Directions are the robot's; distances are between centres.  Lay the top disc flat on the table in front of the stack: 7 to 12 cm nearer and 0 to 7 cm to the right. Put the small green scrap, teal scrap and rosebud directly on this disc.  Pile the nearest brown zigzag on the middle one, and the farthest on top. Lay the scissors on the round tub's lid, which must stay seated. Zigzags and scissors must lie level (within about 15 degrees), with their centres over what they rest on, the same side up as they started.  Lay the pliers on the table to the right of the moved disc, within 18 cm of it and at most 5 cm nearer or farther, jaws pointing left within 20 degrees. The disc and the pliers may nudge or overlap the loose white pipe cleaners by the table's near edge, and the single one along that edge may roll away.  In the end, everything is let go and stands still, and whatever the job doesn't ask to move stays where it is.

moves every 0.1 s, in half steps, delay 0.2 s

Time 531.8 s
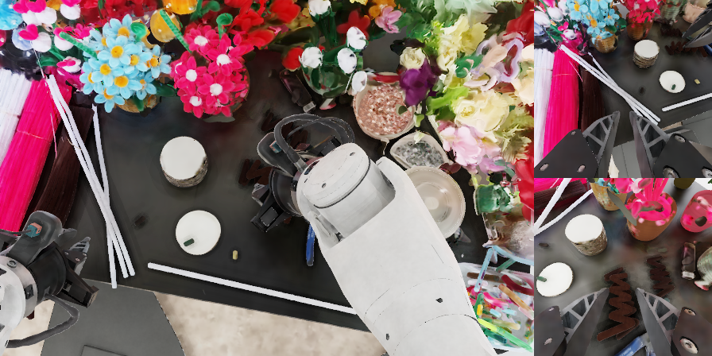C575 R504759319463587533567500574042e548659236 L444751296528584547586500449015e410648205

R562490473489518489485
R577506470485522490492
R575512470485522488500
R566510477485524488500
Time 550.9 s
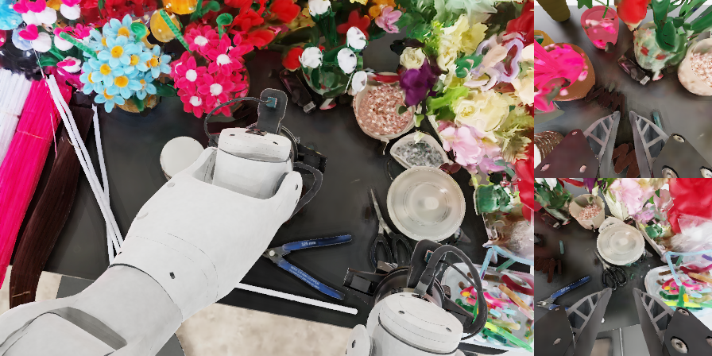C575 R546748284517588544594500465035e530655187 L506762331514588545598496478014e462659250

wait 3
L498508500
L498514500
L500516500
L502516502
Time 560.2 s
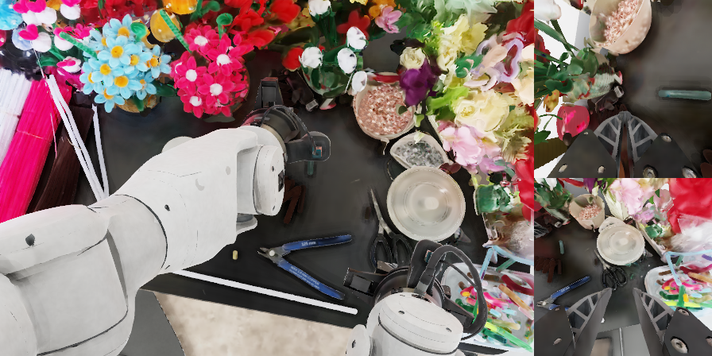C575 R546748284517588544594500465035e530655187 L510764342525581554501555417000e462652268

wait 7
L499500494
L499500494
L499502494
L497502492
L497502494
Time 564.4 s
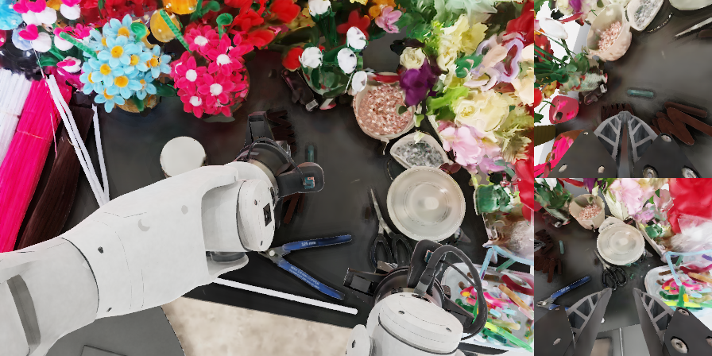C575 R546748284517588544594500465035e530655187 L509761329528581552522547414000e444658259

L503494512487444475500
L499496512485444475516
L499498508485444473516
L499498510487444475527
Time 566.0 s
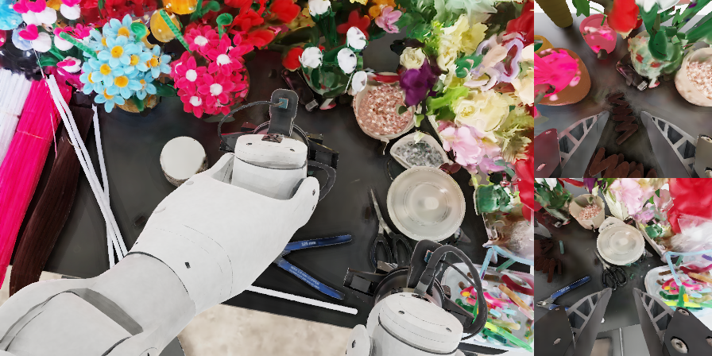C575 R546748284517588544594500465035e530655187 L509762334512586550598497483048e464657254

L503496506
hold
hold
hold
hold
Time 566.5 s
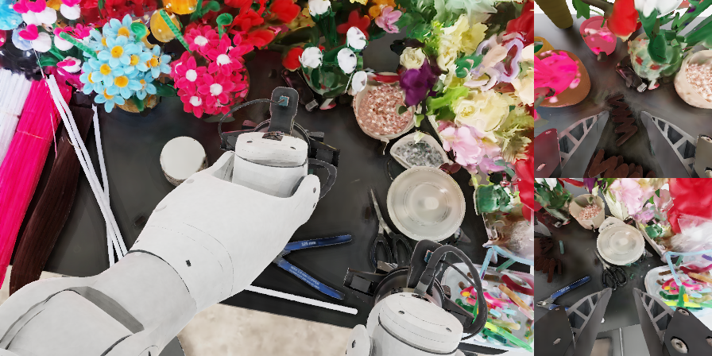C575 R546748284517588544594500465035e530655187 L509761334512586550598496483048e466656256

L498510504500494500500
L497522506500490500500
L496526500498494502500
L493524495
L495514494498500500476
L496506496498500500476
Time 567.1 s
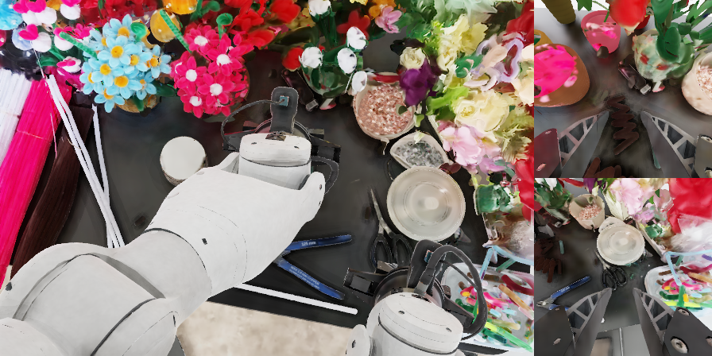C575 R546748284517588544594500465035e530655187 L509765336510585551599496488048e469652261

L498502498500500500487
L498502498500500500494
L498502498500500500494e503496506
L498502498500500502494
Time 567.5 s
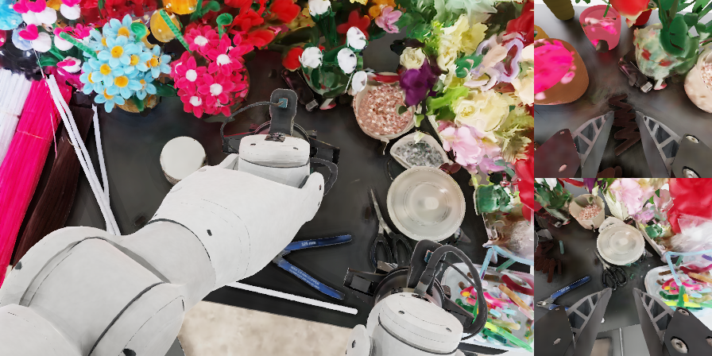C575 R546748284517588544594500465035e530655187 L509766335510586551599496488030e470651263

L497494494500500502504
L499484488
L499476490
L504470496
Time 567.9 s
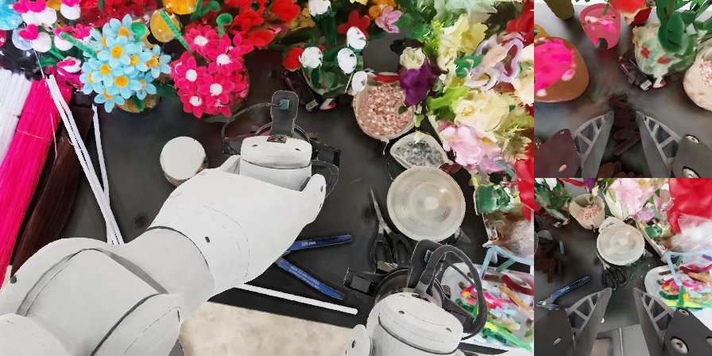C575 R546748284517588544594500465035e530655187 L509765333509586550599497488030e468654259

L501470494
L499472494
L502482498
L500494502
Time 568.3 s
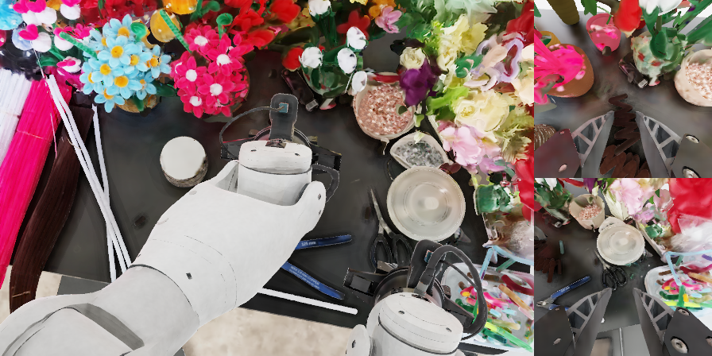C575 R546748284517588544594500465035e530655187 L509759331509586550599496488030e464658250

hold
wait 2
Re500500502 Le494502503
L494498483500496500500
Re500500502 L494498485e488506485
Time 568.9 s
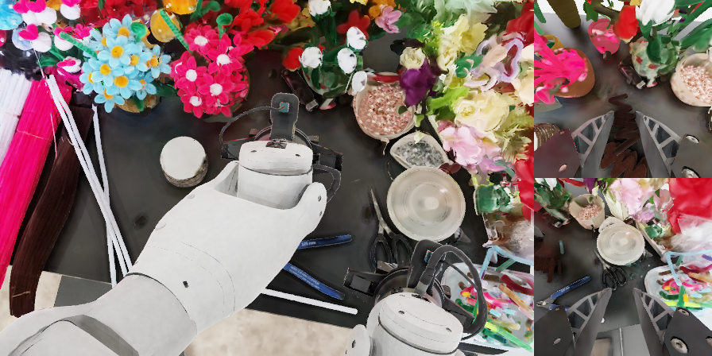C575 R546748284517588544594500465035e530655187 L509759331509586551599496488030e463659248

Re500500502 L501502490e488504499
L495496487500496500500
Re500500502 L497496486e491504487
Re500500502 L501502490e490502499
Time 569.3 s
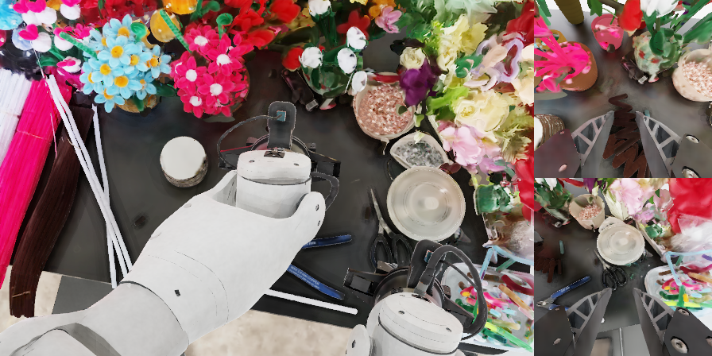C575 R546748284517588544594500465035e530655187 L508758328508586551600497491030e461660246

L494498483502492500500
Re500500502 L494496485502494500500e489504487
L495500468498492500500
Re500500502 L494496483500494500500e489504489
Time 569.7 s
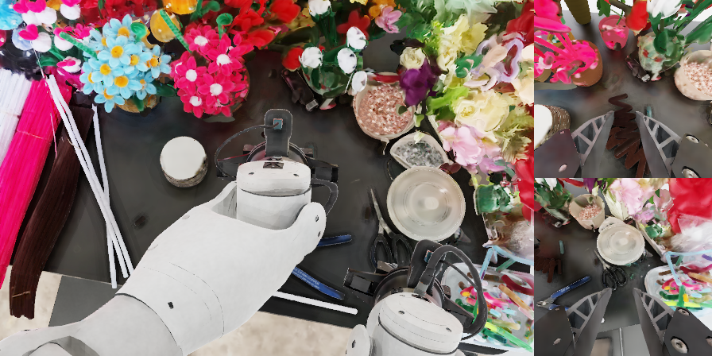C575 R546748284517588544594500465035e530655187 L507758324506586551600496494030e459661243

L501506474500494498500
Re500500502 L497504488e494502497
L498510478498496500500
L497514488
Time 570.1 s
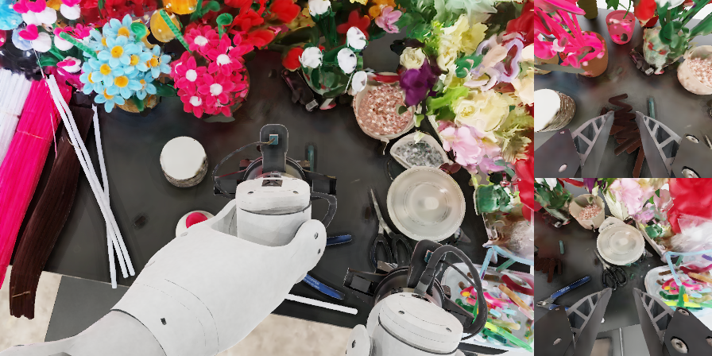C575 R546748284517588544594500465035e530655187 L506759321504586552600496499030e458661241

Re500500502 L499512490e497500506
L504512496
L500506502502500500516
L500504498500500500516
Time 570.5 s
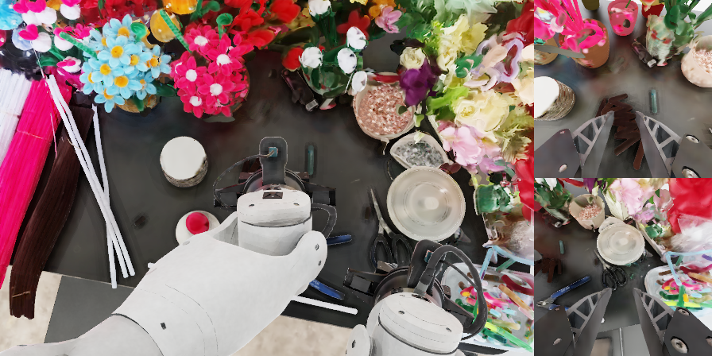C575 R546748284517588544594500465035e530655187 L505761319503586552600497500030e457661241

L504500498500500498510
L504500498
hold
hold
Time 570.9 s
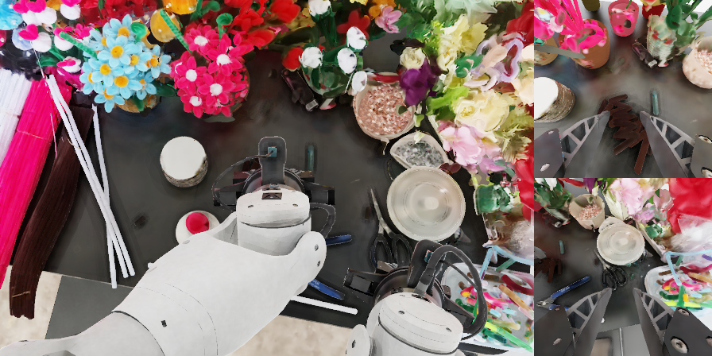C575 R546748284517588544594500465035e530655187 L505761319503585552600496500045e457661242

hold
hold
hold
hold
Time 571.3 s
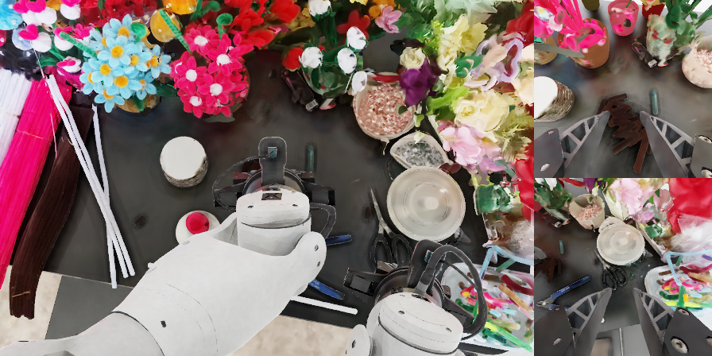C575 R546748284517588544594500465035e529656188 L505761319503585552600496501045e457661241

R497514512498510500516 L500480500
R497526524498518502516 L500460500
R492532535498524504525 L484456498500502500500
R498522518498516500518e492510535 L484474498e476504480
R494522521498516502509 L471478495502502502500
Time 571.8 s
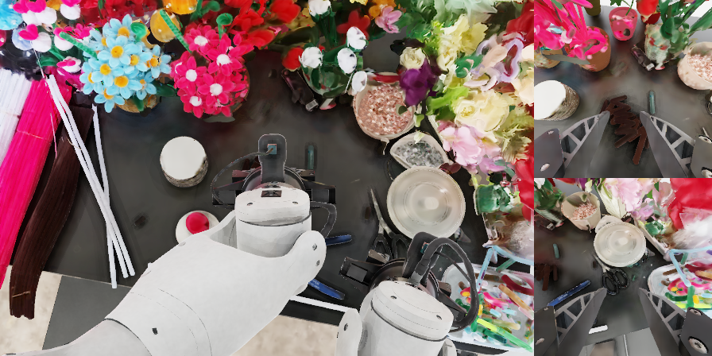C575 R546753288521589541589500454058e527657193 L505755318504586551600496499045e454662239

R499516514498512500500e503508526 L484482498e480502484
R495504511e511506511 L490494501e493500495
R499512510498508500500 L457492491500502500500
R499510510498508500500e506506519 L455494489e459502478
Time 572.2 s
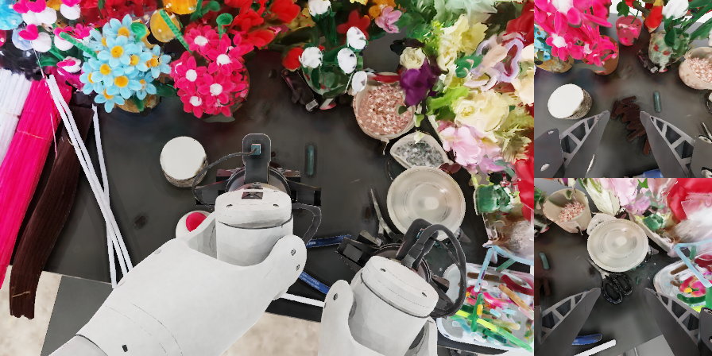C575 R545755290524589538585500448067e526659199 L501753318504585552600497498045e447663234

R496512519500512502500 L430496485500502502500
R501510510500508500500 L413488479502508500500
R496504504 L376492471502508504500
L382488472502508502500
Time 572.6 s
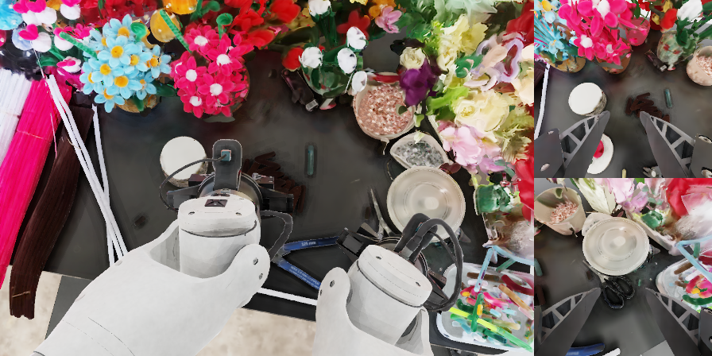C575 R545758293526590536581500442067e526660202 L486752314505585552600497494045e436661229

L388486472502508500500
L393490475502508502500
L405490478502508502500
Re514504501 L422492482502506502500
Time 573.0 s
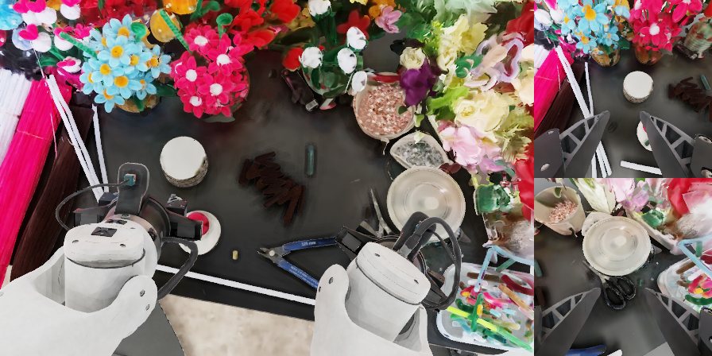C575 R545758292526590536581500442067e526660203 L464750308507585553599498488045e417657222

Re516504500 L434494485502506502500
L451494489
L457496493502504502500
L479496496
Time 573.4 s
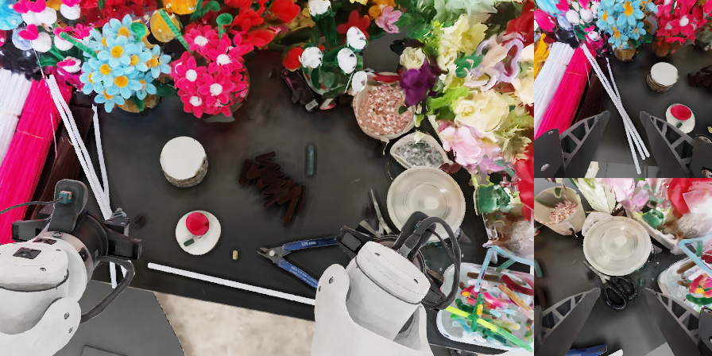C575 R545758293526590536581500441067e528660203 L449749304509584553599500483045e405649218

L490498499
L498498504
L498500504
L496498504
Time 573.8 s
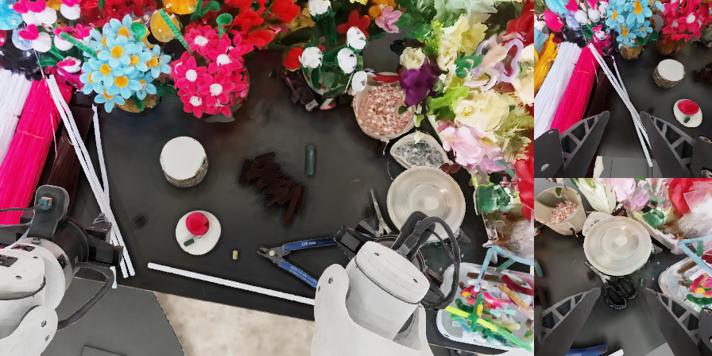C575 R545758293526590536581500441067e528660203 L445748303510584554598500481045e402647218

L498498504
hold
hold
hold
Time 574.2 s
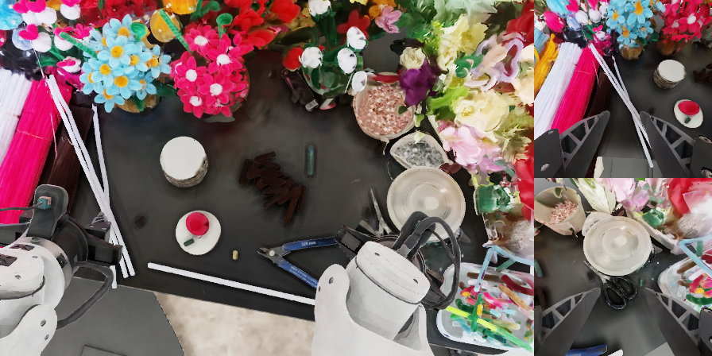C575 R545758293526590536581500441067e529660203 L445748303510584554598500482045e402647218

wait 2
R498516500500490500500
R496530498500482500500
R497532494498482500500
R498528498500486500500
R500520500500492498500
R500516498
